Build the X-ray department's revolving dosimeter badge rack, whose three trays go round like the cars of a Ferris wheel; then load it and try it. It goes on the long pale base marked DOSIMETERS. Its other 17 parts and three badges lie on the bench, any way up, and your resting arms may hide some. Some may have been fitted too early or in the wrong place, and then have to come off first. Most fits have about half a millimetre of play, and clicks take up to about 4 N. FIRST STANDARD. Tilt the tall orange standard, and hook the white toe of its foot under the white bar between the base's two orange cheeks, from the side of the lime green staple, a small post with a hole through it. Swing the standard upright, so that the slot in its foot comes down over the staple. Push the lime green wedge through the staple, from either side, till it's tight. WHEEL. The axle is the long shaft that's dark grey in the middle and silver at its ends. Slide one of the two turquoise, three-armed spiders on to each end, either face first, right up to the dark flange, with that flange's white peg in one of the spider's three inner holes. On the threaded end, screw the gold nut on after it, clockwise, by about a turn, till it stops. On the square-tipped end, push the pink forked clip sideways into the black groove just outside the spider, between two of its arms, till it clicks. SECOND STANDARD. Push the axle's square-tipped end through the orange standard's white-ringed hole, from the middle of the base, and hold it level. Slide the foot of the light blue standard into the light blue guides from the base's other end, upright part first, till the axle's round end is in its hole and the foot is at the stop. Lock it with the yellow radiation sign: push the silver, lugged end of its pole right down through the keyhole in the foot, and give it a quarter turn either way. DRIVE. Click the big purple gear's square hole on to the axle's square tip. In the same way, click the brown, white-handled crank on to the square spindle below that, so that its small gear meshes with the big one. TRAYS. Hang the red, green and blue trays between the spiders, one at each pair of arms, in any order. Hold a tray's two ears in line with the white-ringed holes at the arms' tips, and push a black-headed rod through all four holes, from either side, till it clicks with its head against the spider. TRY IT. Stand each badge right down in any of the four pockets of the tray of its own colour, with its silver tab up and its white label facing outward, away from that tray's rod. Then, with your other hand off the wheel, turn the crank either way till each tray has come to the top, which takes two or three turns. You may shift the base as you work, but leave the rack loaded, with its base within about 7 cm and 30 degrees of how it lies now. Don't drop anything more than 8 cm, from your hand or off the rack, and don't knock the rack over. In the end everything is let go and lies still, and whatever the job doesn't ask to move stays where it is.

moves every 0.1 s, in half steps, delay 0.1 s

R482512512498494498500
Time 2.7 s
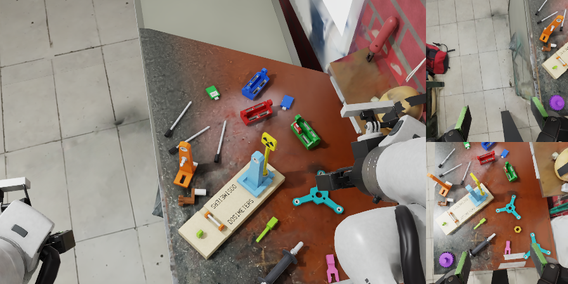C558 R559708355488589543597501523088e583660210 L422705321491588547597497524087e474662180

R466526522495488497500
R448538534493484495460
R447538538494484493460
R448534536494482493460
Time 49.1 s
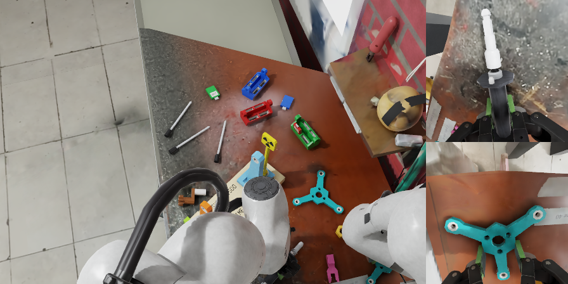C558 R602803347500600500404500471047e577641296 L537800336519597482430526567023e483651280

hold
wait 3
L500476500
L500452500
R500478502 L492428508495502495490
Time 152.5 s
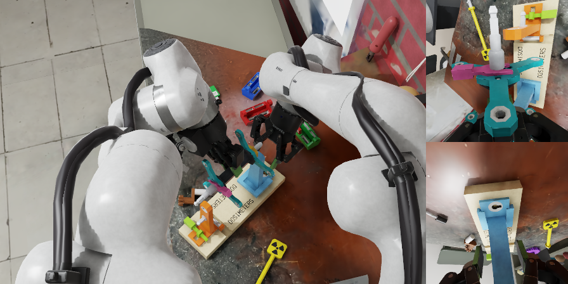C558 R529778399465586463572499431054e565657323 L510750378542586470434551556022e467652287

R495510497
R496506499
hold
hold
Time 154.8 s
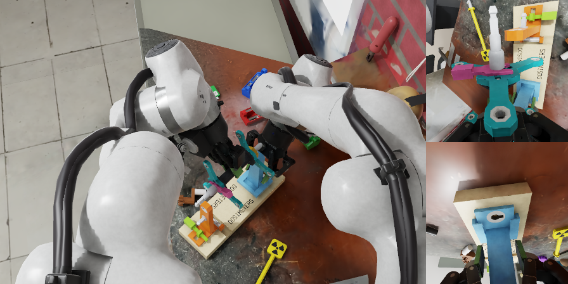C558 R525788395465586464571499430041e563658324 L510750378541586471433550555022e467651286

R498498500500500500460
R500500500500500500465
R500500500500500500465
R500500500500500500465
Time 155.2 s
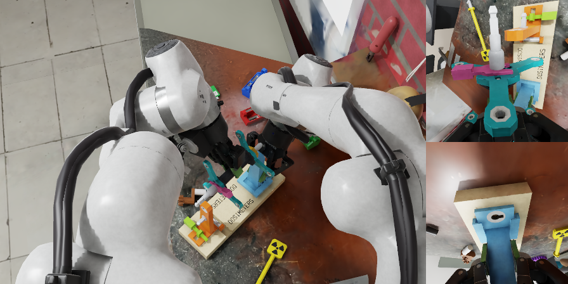C558 R525787395465586464571499430035e563659324 L510750378541586471433550555022e467651286

hold
R503500505
R508500508
R508500510
R509500512
R508500510
R509500512
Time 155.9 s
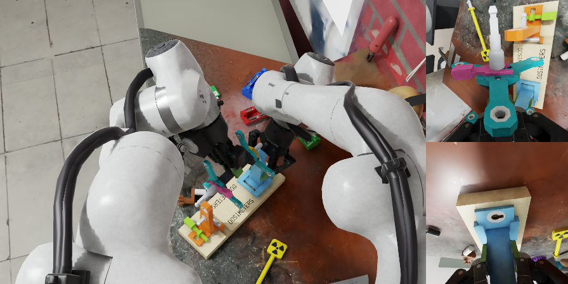C558 R526787397465586464571499430035e564659325 L510750378541586471433550555022e467651286

R511500512
R511500512
R510500510
R508500510
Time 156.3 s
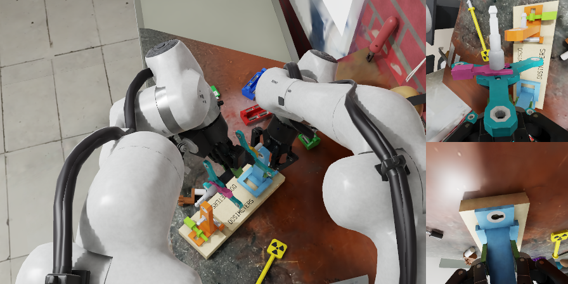C558 R528787399465586464571500430035e564660326 L510750378541586471433550555022e467651286

R511500512
R510500510
R510500510
R508500510
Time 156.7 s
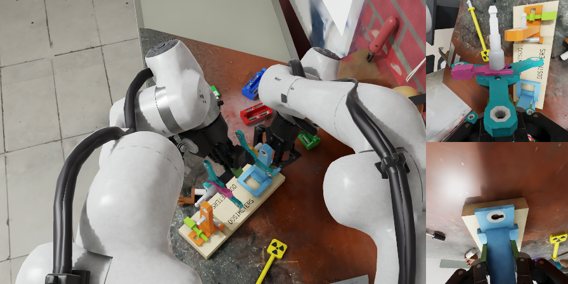C558 R530787401465586464571500430035e565661327 L510750378541586471433550555022e467651286

R508500510
R511500512
R511500512
R510500510
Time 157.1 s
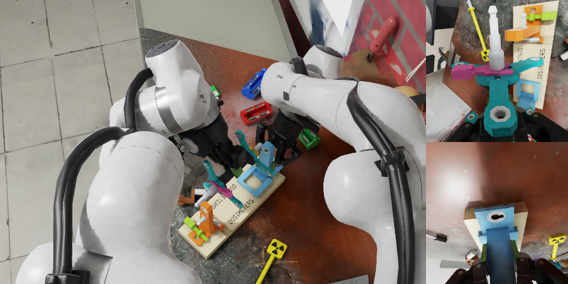C558 R532787402465586464571500430035e565662328 L510750378541586471433550555022e467651286

R510500510
R510500510
R510500510
R510500510
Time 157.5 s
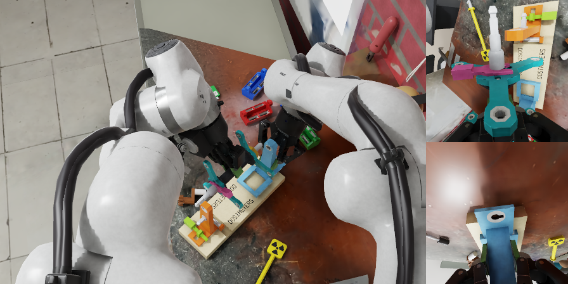C558 R533787404465586464571500430035e566663329 L510750378541586471433550555022e467651286

R510500510
R510500508
R510500508
R512500508
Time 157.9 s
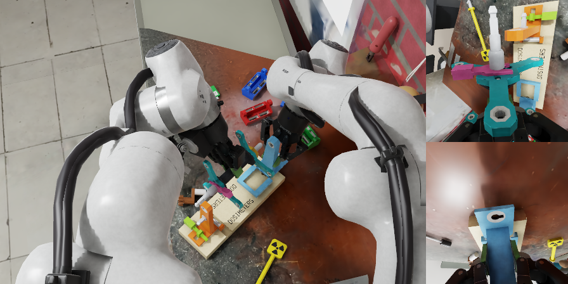C558 R535787406465586464571500430035e566664329 L510750378541586471433550555022e467651286

R510500510
R510498510
R510498510
R510498506
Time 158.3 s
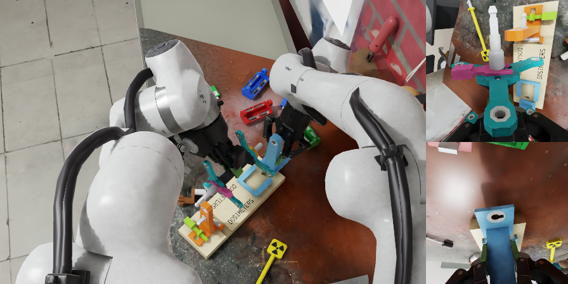C558 R537787408465586464571500430035e567665330 L510750378541586471433550555022e467651286

R507500503
hold
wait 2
L516508517
L532516534
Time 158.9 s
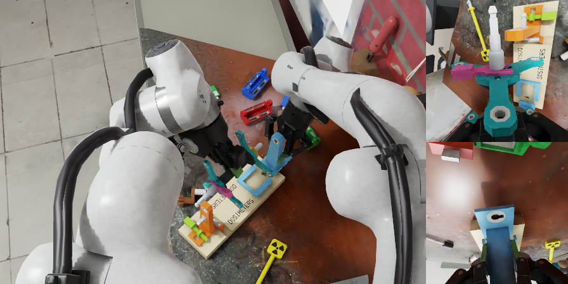C558 R537787408465586464571500430035e567665331 L511751379541587472433550556022e468653288

L547526549496500499490
L546528549495500497490
L533520540
L514522517
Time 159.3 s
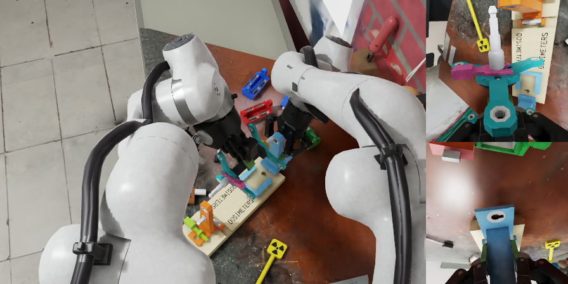C558 R537787408465586464571499430035e567666331 L519756388542586470434551555022e471659295

L502528500
L495532497
L498526500
L500518500
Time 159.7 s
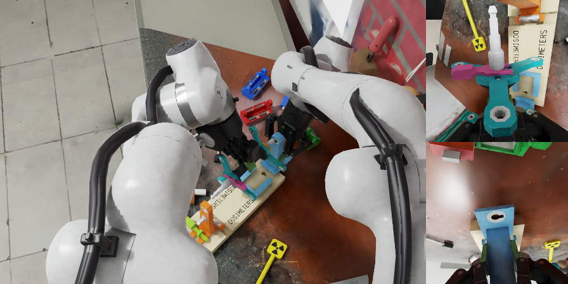C558 R538787408465586464571499430035e567666331 L519762387542586470434551555022e471662297

L502516500
L502516500
L502516500
L500516500
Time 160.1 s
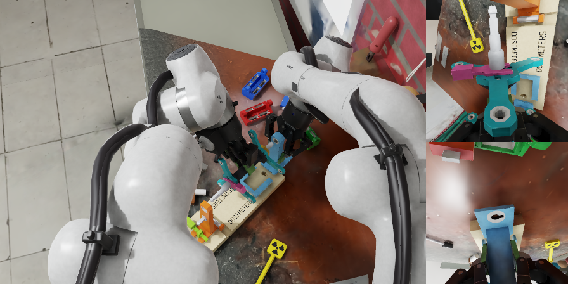C558 R538787408465586464571499430035e567666331 L519765387541586470434551555022e471662297

L500514500
L500508502
hold
hold
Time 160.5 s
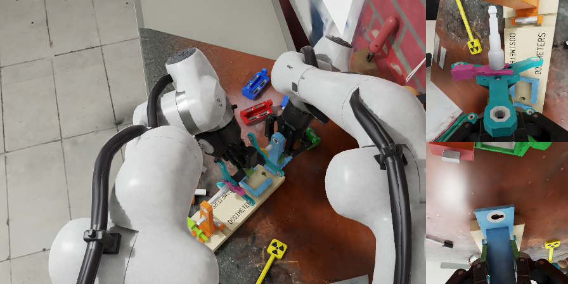C558 R538787408465586464571499430035e567666331 L518766387542586470434551555022e471663298

hold
hold
hold
hold
hold
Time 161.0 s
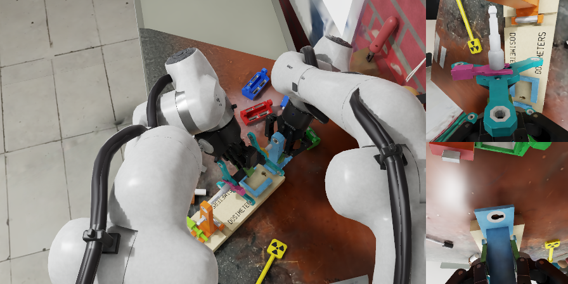C558 R538787408465586464571499430035e567666331 L518766387542586470434552555022e471663298

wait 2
L497498497
L494498493498500498490
L492498490
L491498488
L493498487
L492498490
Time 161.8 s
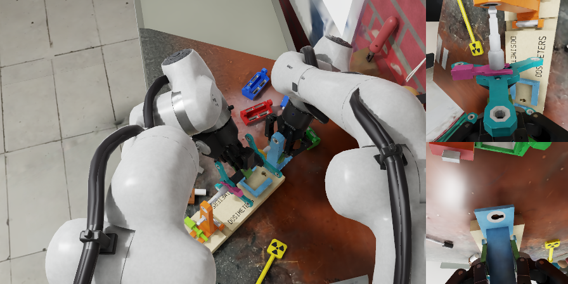C558 R538787408465586464571499430035e567666331 L517766385543585469434553554022e470662297

L490500490
L490500490
L492500490
L492500490
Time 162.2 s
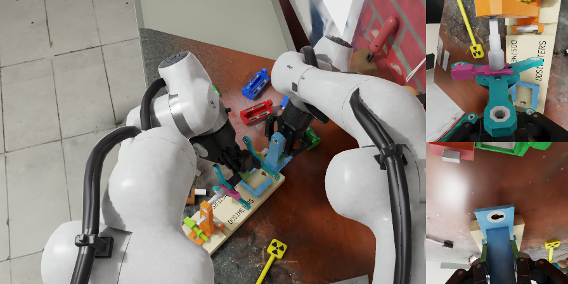C558 R538787408465586464571499430035e567666331 L515766383543585469435553554022e470661296

L490500490
L490500490
L490498490
L489500488
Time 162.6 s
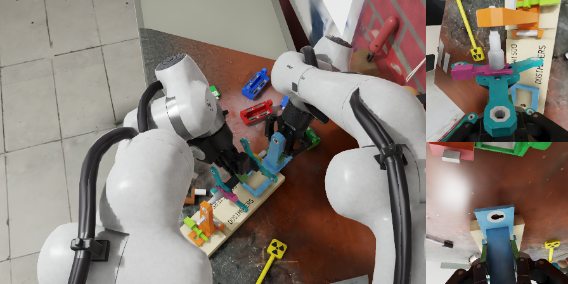C558 R538787408465586464571499430035e567666331 L514766382543585469435553554022e469659295

L489500488
L490500490
L492500490
L490500490
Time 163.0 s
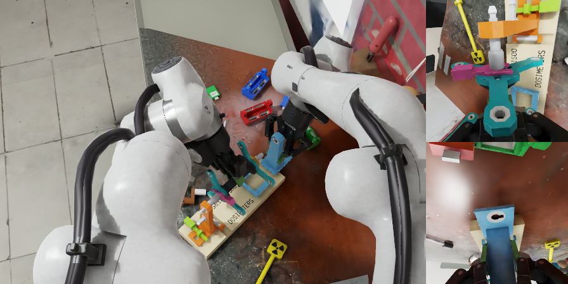C558 R538787408465586464571499430035e567666331 L512766380543585469435553554022e469658294

L489500488
L490500490
L492500493
L495500497
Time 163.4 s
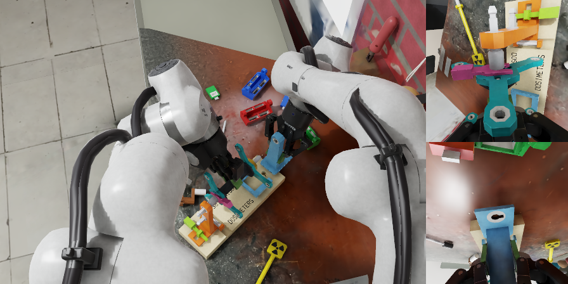C558 R538787408465586464571499430035e567666331 L511766379543585469435553554022e468657293

hold
hold
R495502497
R492502493
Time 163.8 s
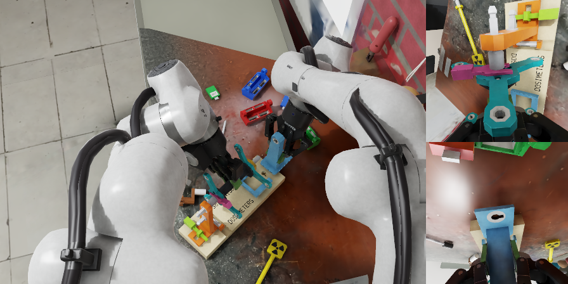C558 R537787408465586464572499430035e567666331 L510766378543585469434553554022e468657292

R490502490
R492502492
R492500492
R490502492
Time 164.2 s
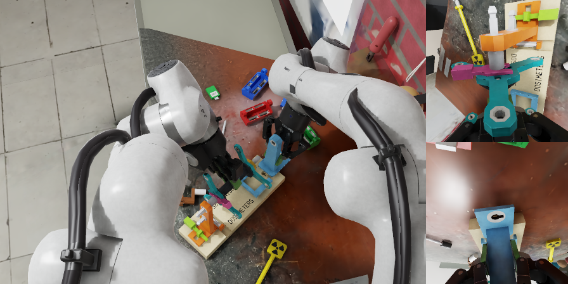C558 R536788407465586463572499430035e566665330 L510766378543585469434553554022e468656292

R490502490
R490502490
R489502488
R489502488
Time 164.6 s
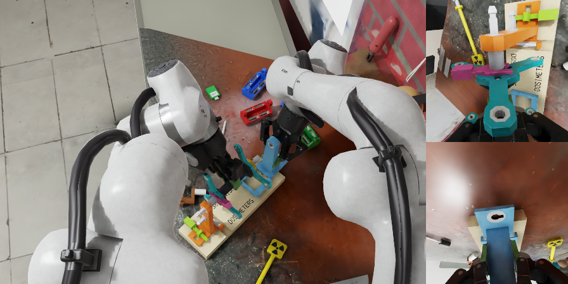C558 R534788405465586463572499430035e566664329 L510766378543585469434553554022e468656292

R489502488
R492502490
R492502490
R489502488
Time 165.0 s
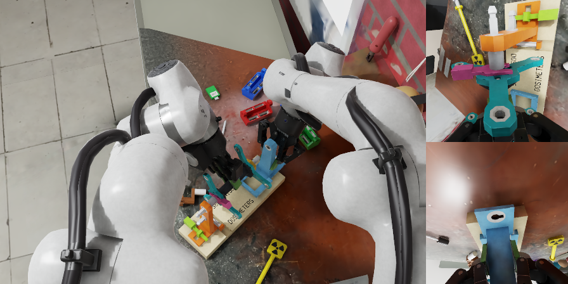C558 R532788404465586463572499430035e565663328 L510766378543585469434553554022e468656292

R489502488
R489502488
R487502488
R487502488
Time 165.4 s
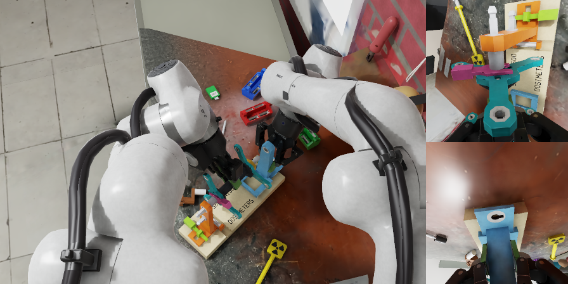C558 R531788402465586463572499430035e565662327 L510766378543585469434553554022e468656292

R487502488
R490502490
R490502490
R490502490
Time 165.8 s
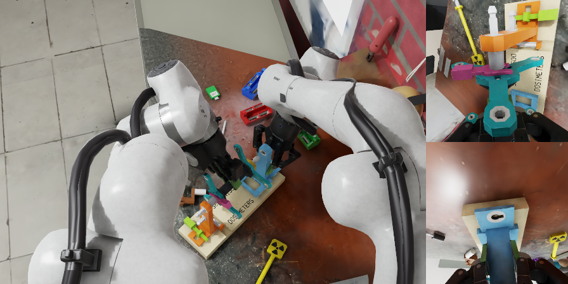C558 R529788400465586463572499430035e564661327 L510766378543585469434553554022e468656292

R487502488
R487502488
R487502488
R490502490
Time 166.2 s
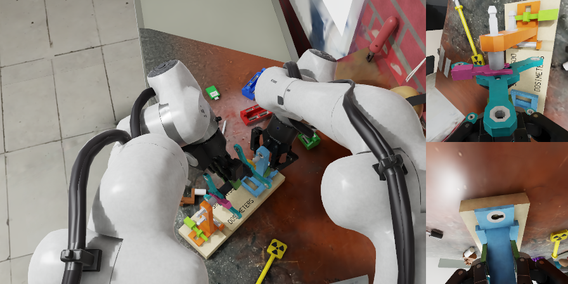C558 R527787398465586463572499430035e564660326 L510766378543585469434553554022e468656292

R490502490
R487502488
R484502485
R484502483
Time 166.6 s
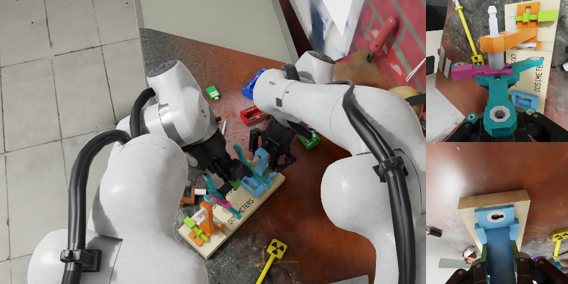C558 R527788397465587464572500430035e563659325 L510766378542585469434553554022e468656292

R482502481 L502500502
R477502478 L503500503
R500500500500500500490 L503500503
L503500503
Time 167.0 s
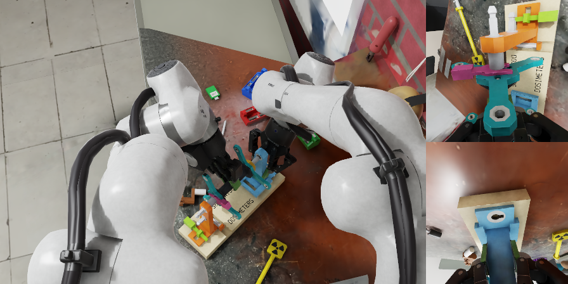C558 R527787397466587465571500430035e563659324 L510766378542585469434553554022e468656292

L503500503
L503500503
L503500503
R498500498 L503500503
R495500495 L503500503
R492500493 L503500503
R492500492 L503500503
R490500490 L503500503
R487500486 L503500503
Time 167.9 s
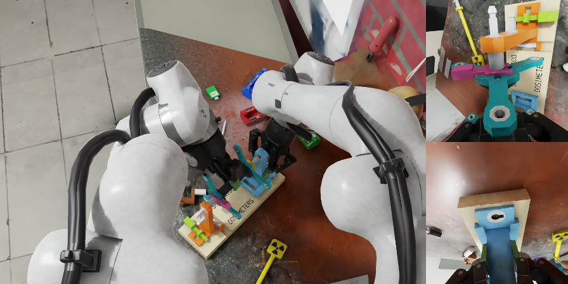C558 R527787397466587465571500430035e563659324 L510766378542585469434553554022e468656292

R484500485 L503500503
R484500483497500503490 L503500503
R500500500500500500490 L503500503
L503500503
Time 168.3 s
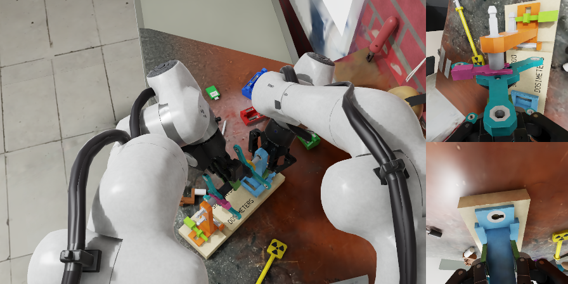C558 R527787397466588466571500430035e563658324 L510766378542585469434553554022e468656292

L503500503
L503500503
R498500498 L503500503
R495500495 L503500503
R494500493 L503500503
R492500492498500500490 L503500503
R490500490 L503500503
R487500486 L503500503
R486500485497500503490 L503500503
R484500483 L503500503
R481500480 L503500503
R479500478 L503500503
R500500500500500500490 L503500503
L503500503
L503500503
L503500503
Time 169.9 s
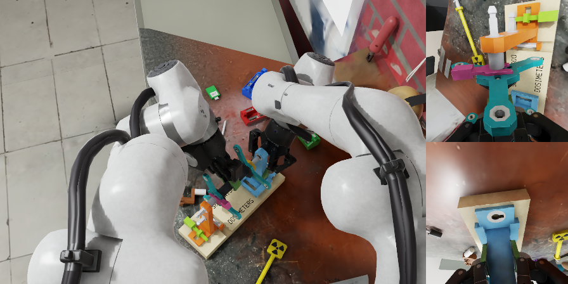C558 R527787397466587466571500430035e563659324 L510766378542585469434553554022e468656292

L503500503
R502500502 L503500503
R505500505 L503500503
R505500505 L503500503
R505500505 L503500503
R505500505 L503500503
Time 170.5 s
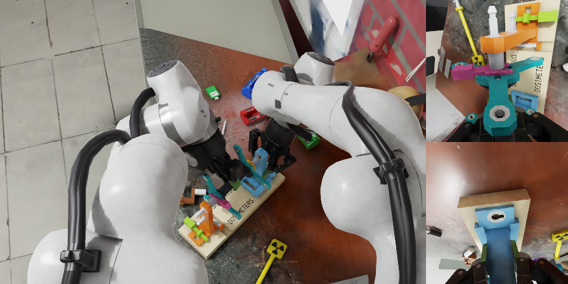C558 R527787397466587465571500430035e563659324 L510766378542585469434553554022e468656292

R505500505 L503500503
R505500505 L503500503
R505500505
R503500503
hold
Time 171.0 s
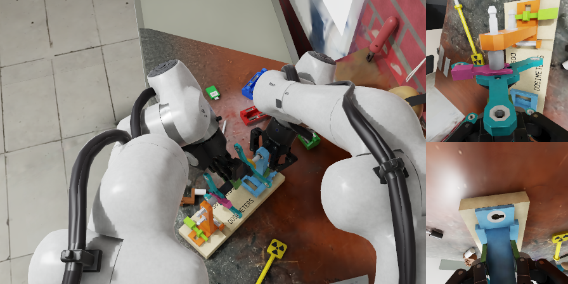C558 R528787398466588466571500430035e563659324 L511766379543585470434552554022e468656292

R495500495
hold
hold
hold
hold
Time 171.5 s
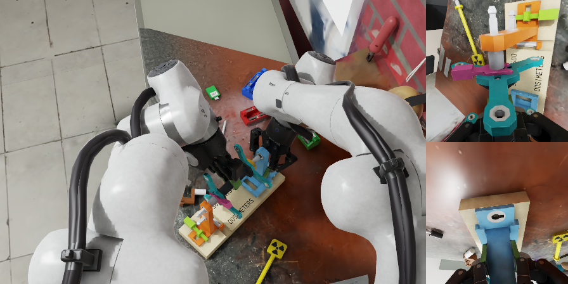C558 R527788398466587466571500430035e563659324 L510766378543585469434553554022e468656292

hold
R497500497
R494500493
R492500492
R490500490
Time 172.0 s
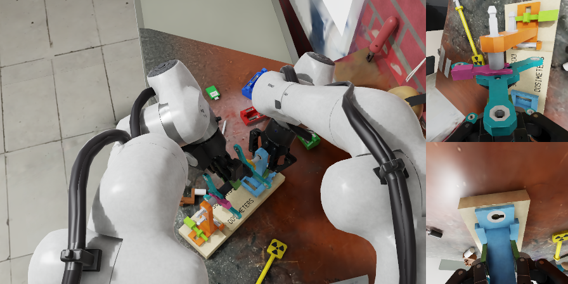C558 R527788397466588466571500430035e563658324 L510766378543585469435553554022e468656292

R487500486
R484500483
R482502481
R479502478 L503500503
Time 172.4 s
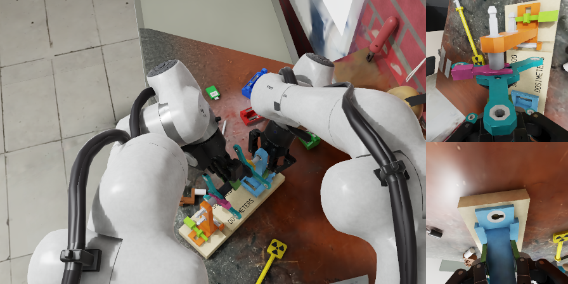C558 R527788397467588467571501430035e563658323 L510766378542585468435553554022e468656292

R500500500500500500490 L503500503
L503502503
L503502503
L503502503
R498500498 L503502503
R495500495 L503502503
R494500493
R492500492
R490500490498498500490
R487500486
R486500485497498503490 L503500503
R484502483 L502502502
R482502481 L502502502
R479502480495498503490 L503502503
R500500500500500500490 L503502503
L503502503
L503502503
L503502503
R498500498 L503502503
R495500495 L503502503
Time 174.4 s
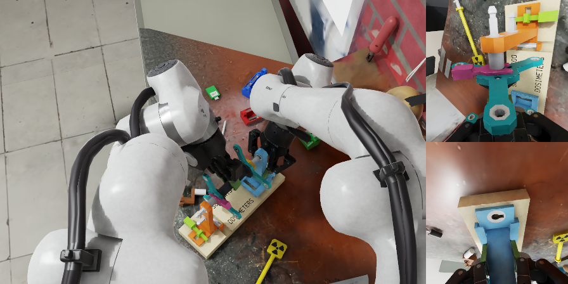C558 R526788397467589467571500430035e563658323 L510766378542585469435553554022e468656292

R494500493 L503502503
R492500492498500500490 L502502502
R490502490 L503502503
R489502488497498503490 L503502503
R486502485 L503502503
R484502483 L503502503
R482502481 L503502503
R500500500500500500490 L503502503
L503502503
L503502503
L503502503
R503500503 L503502503
R505500505498498500490 L503502503
R505502505
R505502505
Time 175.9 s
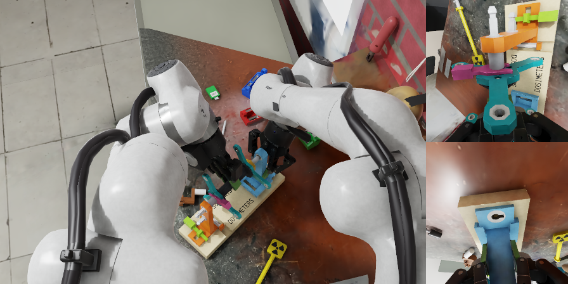C558 R526787397467588466572500430035e562658323 L510766378542585469434553554022e468656292

R505502505
R505502505
R505502505
R505502505
R505502505
hold
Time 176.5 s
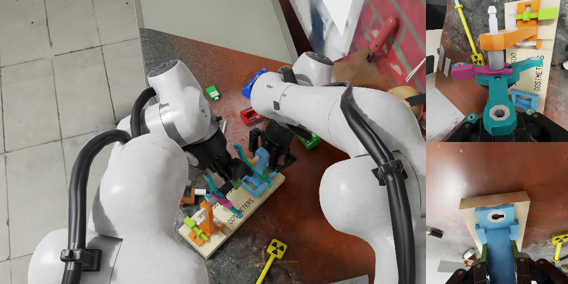C558 R527788398467588467572500430035e563658324 L511766379543585469434552554022e468656292

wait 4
R495500495
R492500492
R490500490
R487500486
R486500485
R484500483
